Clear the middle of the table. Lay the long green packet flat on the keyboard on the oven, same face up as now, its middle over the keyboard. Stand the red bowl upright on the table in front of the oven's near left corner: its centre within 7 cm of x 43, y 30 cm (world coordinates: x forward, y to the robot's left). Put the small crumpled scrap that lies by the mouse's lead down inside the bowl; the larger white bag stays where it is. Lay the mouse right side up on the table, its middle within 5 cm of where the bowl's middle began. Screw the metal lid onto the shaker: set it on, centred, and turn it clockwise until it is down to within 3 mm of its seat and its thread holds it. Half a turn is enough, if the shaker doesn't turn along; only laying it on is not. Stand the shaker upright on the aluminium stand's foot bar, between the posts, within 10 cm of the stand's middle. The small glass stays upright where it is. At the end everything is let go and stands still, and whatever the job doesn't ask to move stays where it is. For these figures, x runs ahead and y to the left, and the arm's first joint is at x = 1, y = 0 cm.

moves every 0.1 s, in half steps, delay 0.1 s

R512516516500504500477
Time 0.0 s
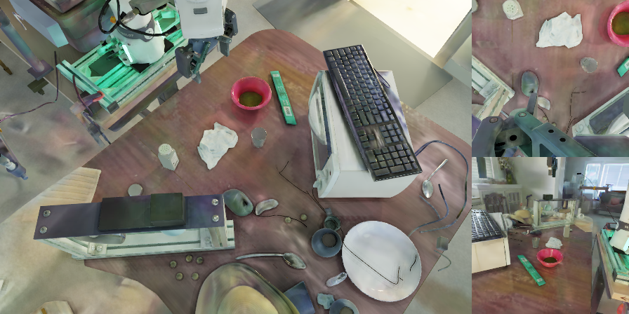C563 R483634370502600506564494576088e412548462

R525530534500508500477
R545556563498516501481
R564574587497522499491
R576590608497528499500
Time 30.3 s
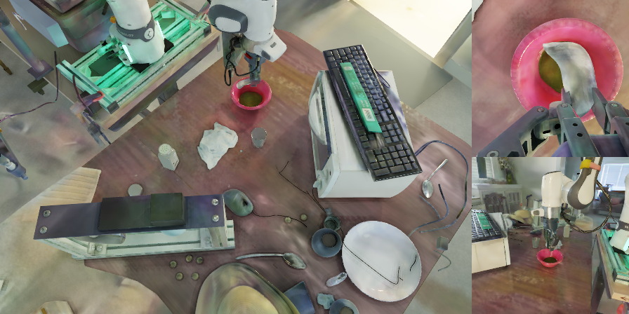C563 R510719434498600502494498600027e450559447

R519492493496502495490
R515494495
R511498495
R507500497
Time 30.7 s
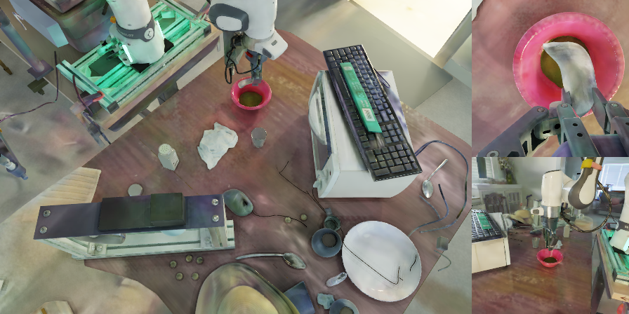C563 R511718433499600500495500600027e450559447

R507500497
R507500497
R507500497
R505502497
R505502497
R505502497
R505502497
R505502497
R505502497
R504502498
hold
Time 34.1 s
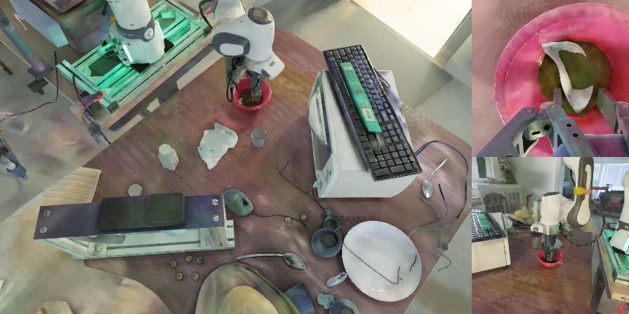C563 R511738433499600500495500600042e467573442

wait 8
R498474501
R498448501
R499420503
R494400505498502501500
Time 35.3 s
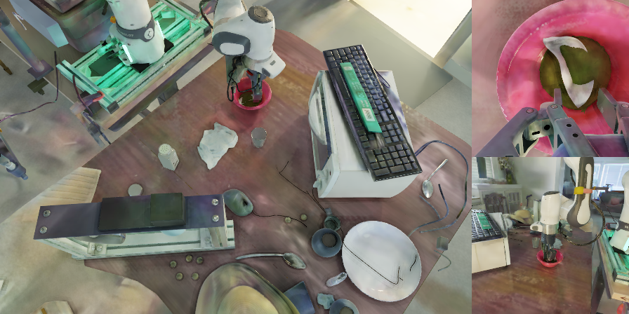C563 R513737433501600500495500600042e466572443

R487404511493506503491
R483418515487510504491
R481442525484510503494
R482464526482510504500
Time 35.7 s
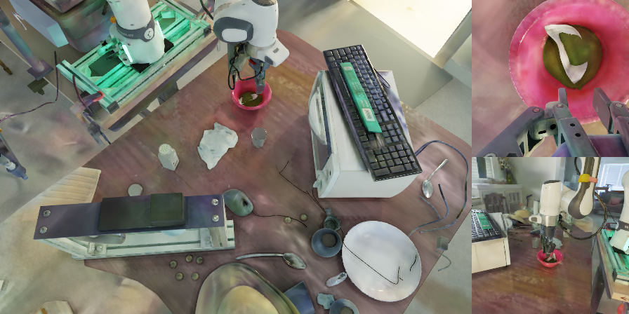C563 R515726433502600495498505600033e459565448

R482476526480512505500
R484484523478514506500
R488484521476514505500
R490484520474514506500
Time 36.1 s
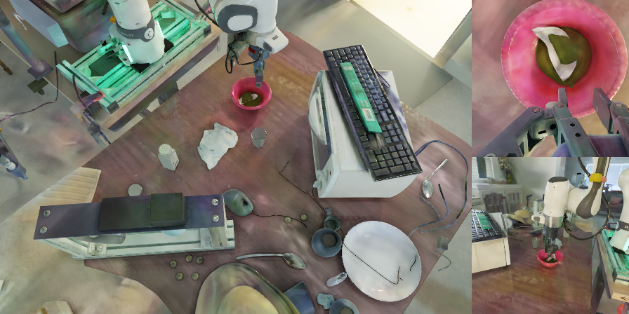C563 R514724438501599485503514599033e459563457

R495484522469518506500
R500484522465520506500
R507484528457524507500
R509486533452526510500
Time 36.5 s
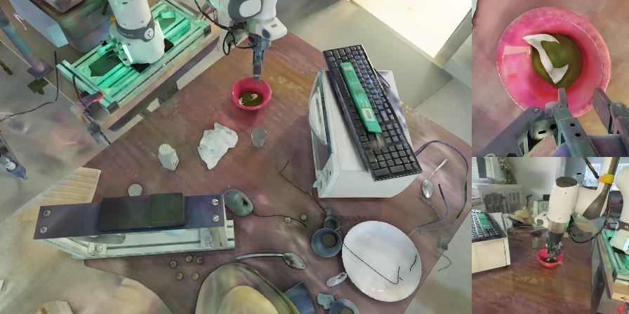C563 R513723443497596472511529595033e459562468

R513488536450526511500
R515492535449526513500
R514500533451526514500
R512510534454526515500
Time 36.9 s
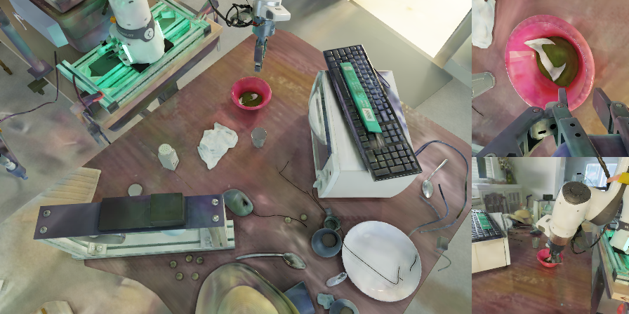C563 R514720449489586450521551583033e460564479

R508528525467520514500
R503544516477516511500
R497540504487510511500
R493526499494508510500
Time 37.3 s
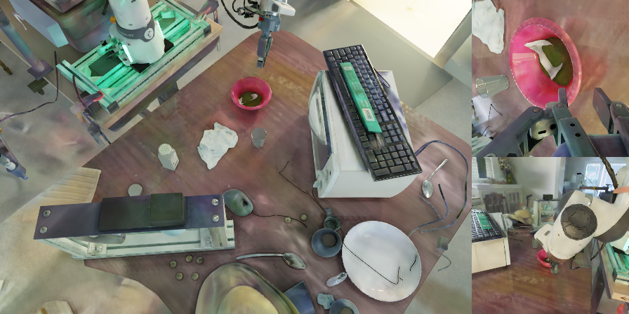C563 R517723453482576438525564572033e465571488

R491510500497506508500
R490500503499506507500
R489496505501506506500
R488496503501506506500
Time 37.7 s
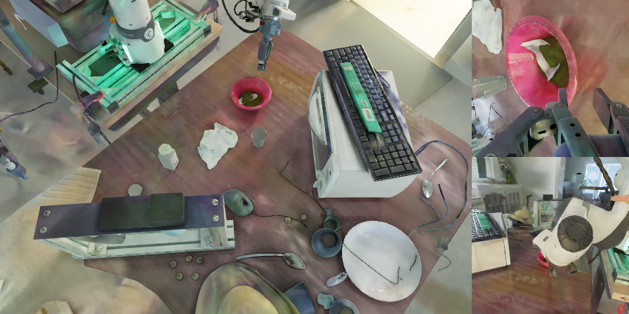C563 R517725452481575437525566571033e468574490

R487498504501506506500
R487498504501506506500
R487498504501506506500
R487498504501506506500
R487498504501506506500
R489498505501504506500
R493498503501502506500
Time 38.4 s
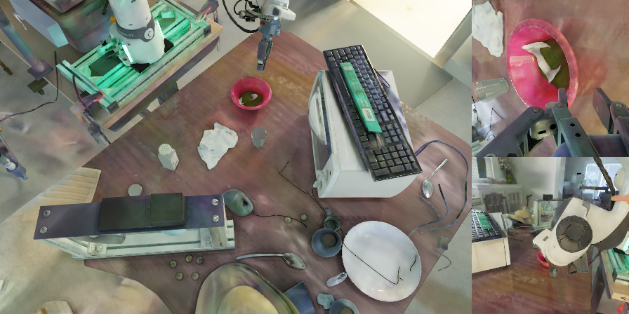C563 R516725453479575437526567570033e468574490

R496498502
hold
hold
hold
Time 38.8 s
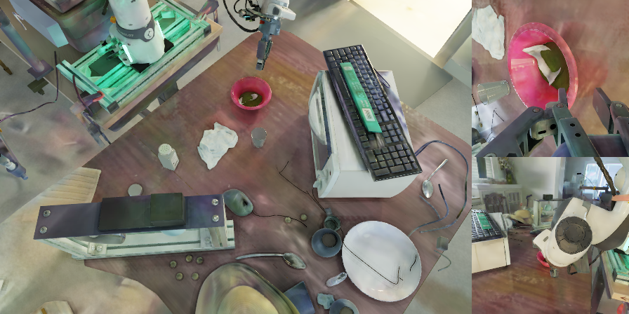C563 R516725453478574437526567569033e468575490

hold
hold
hold
hold
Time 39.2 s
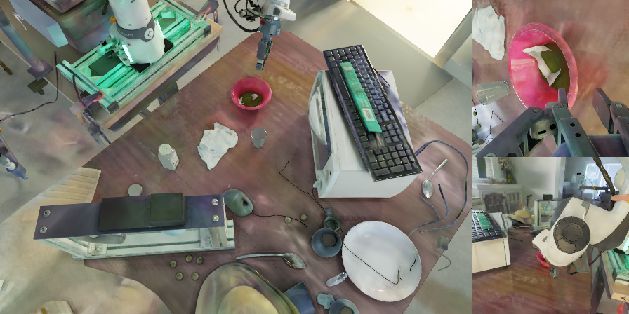C563 R516725453477574437525567570033e469575489

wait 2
R495512489
R491524477
R489532472
R491538471
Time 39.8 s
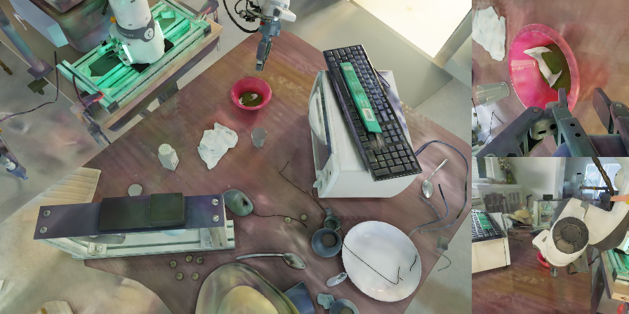C563 R515726452476574437525567570033e469575489

R493538472
R496536473
R499534474500496496500
R500532473500496496500
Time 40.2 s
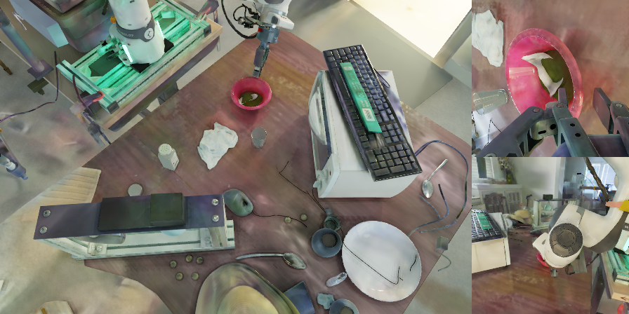C563 R513730449474574438525568569033e472578489

R500532473499496494500
R500530473499496494500
R503524479499496494467
R503516483499498494467
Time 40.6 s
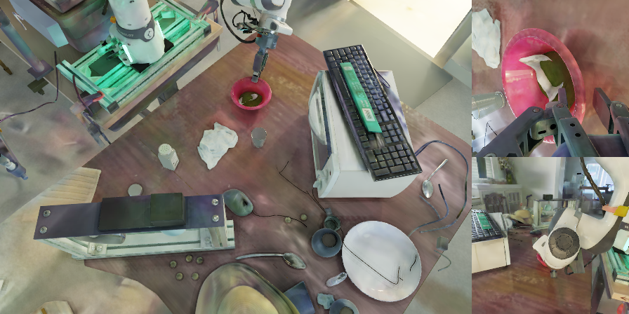C563 R512733446474574438524568570031e474580489

R506512488501498493470
R509508491500498491481
R509508491500498491488
R507508492500496491489
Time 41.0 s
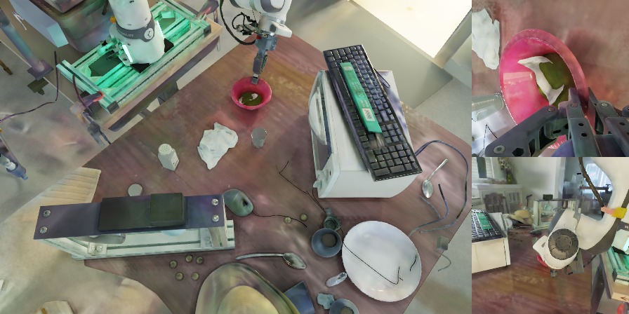C563 R511734445474574438524568570011e474581489

R507508492501496493489
R507508492501498493490
R507508492501498493490
R507508492501498493490
R508508494501498493490
R508490494501498493490
R508474494501498493490
R506458495501498493490
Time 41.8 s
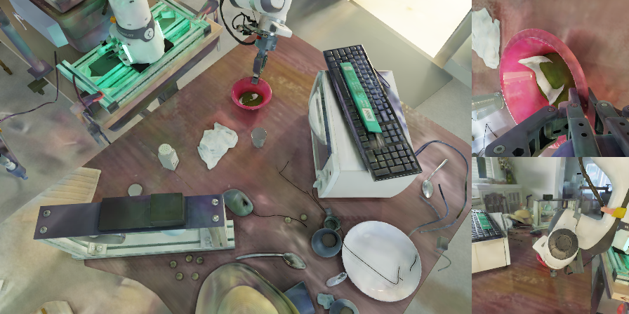C563 R512734445474574438524568570011e474580489

R504446494499498494490
R498444492
R492448493
R489462492
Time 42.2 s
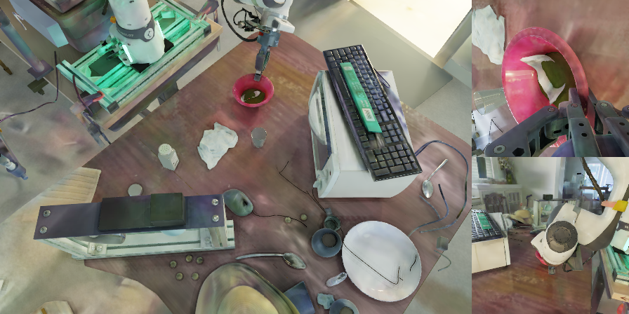C563 R514729445475574438526567570011e472577488

R489472492
R489482492
R489486492
R491486491
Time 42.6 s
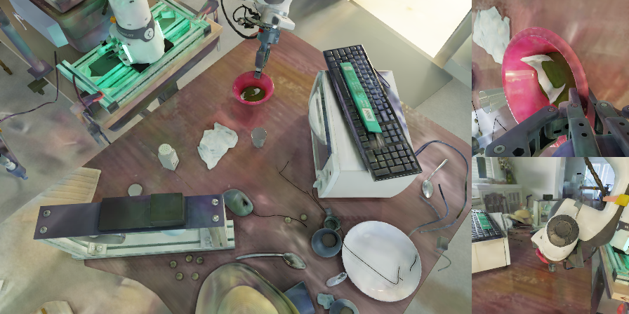C563 R514727445475575438526567570011e470575487

R492486493
R494486492
R494486492
R494486492
R493488495
R495490498
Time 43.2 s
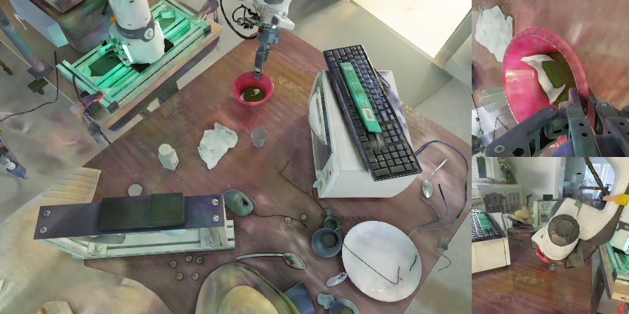C563 R513726444475574437525567570011e470575486

R496494502
hold
hold
hold
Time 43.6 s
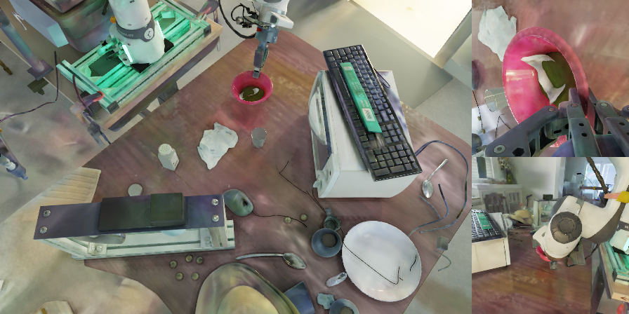C563 R512725444476574437524567570011e469573486

hold
R503502501
R503504501
R503504501
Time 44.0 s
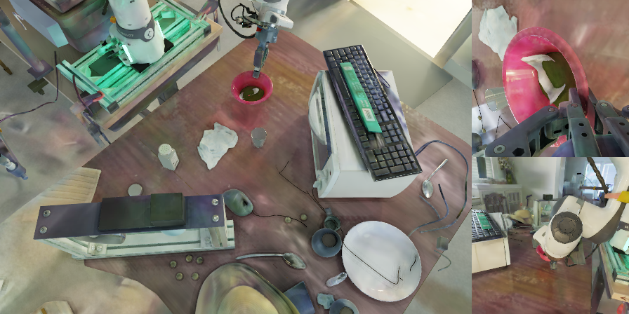C563 R512725444476574437524567570011e468573487

R503504501
R503504501
R520504519501490497490
R540504538501482497490
R569504567501466497490
R595504592500456500490
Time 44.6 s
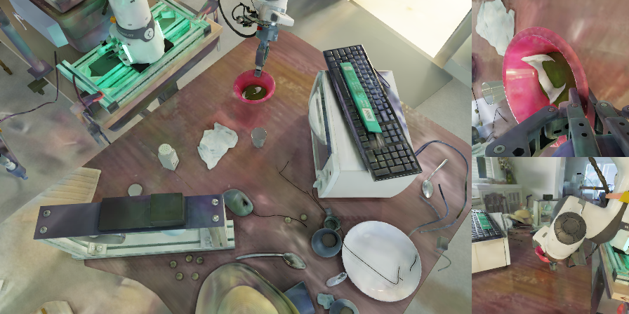C563 R516724448482574436520567572010e468573488

R613506608500446500490
R620510613499442503490
R612522600497446504490
R602532584498452505490
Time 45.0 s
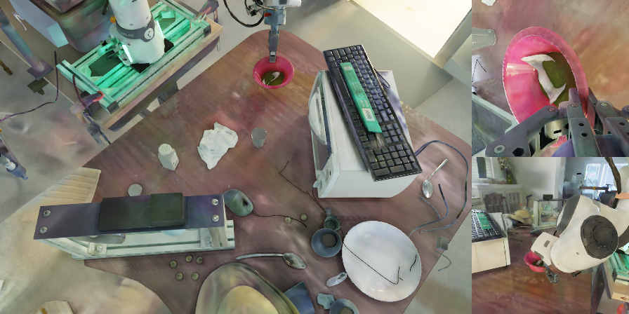C563 R531722464502575434501566575010e467575493

R579552558498466505490
R559568540498474505490
R539572521498484505490
R526570512498490505490
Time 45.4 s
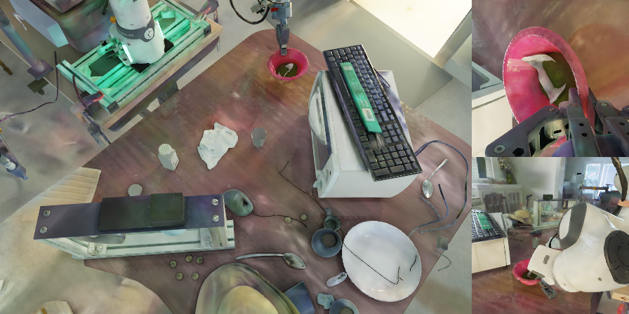C563 R539726471511574434491567574010e469579497

R520560508500494504490
R517554507
R515540508
R514532507
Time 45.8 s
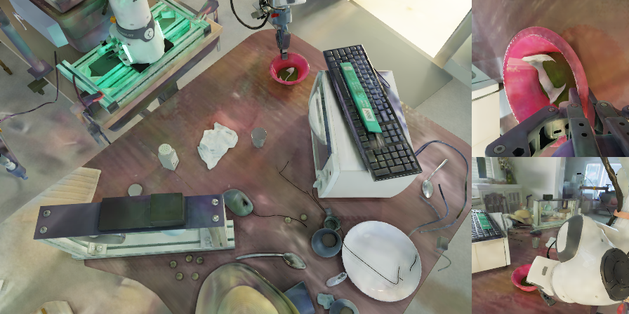C563 R540732472512574434488567573010e471583499

R513526505501500502523
R512524506501500502523
R511524504501500502523
R509524505501500502513
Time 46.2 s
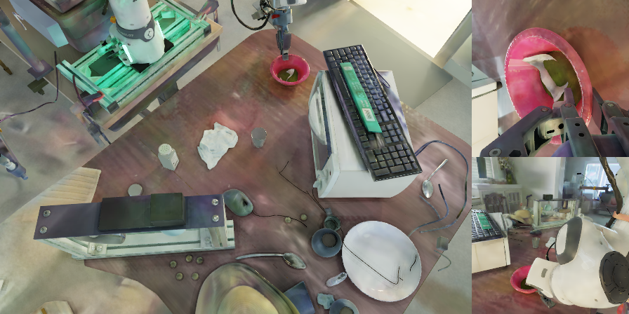C563 R541732472512574434488567573025e472584500

R508524503
R508524503
R508524503
R508524503
R506522504
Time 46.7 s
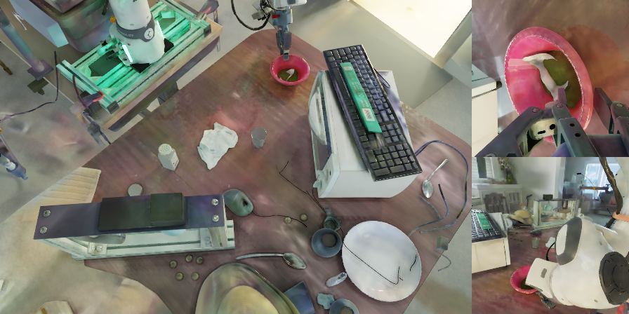C563 R541733472512574434488567573034e472585500

R504518503
R504512503
R501506502
hold
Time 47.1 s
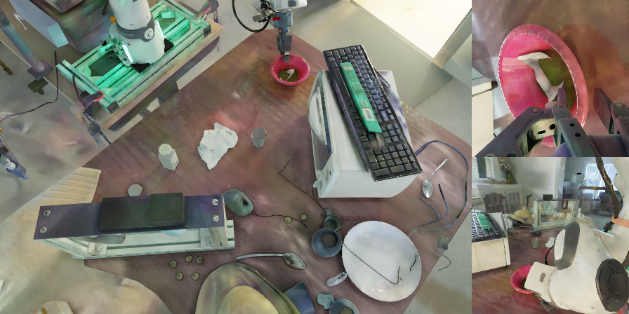C563 R542735472512574434487567573034e474587500

hold
hold
hold
R498482519
R494462534
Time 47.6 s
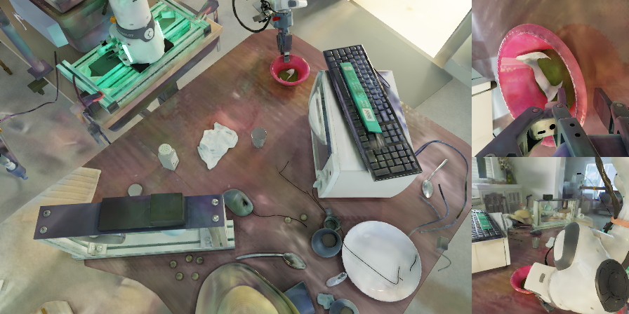C563 R542735473512574434487567573034e473587500

R492430539510500502500
R488398535518502505500
R477374502528504509540
R464358471536508511540
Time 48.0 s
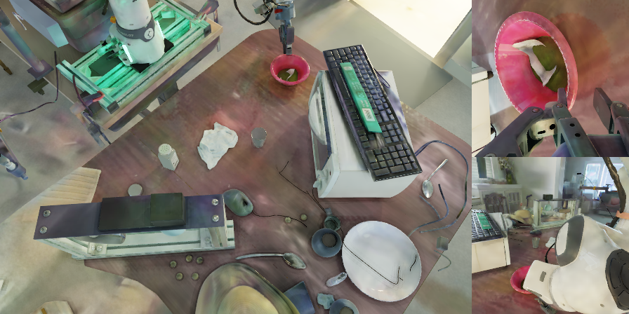C563 R545729479513578439487563577036e471582497

R443384414536514511538
R426414373536520510528
R412452349529524506519
R408478340525526506509
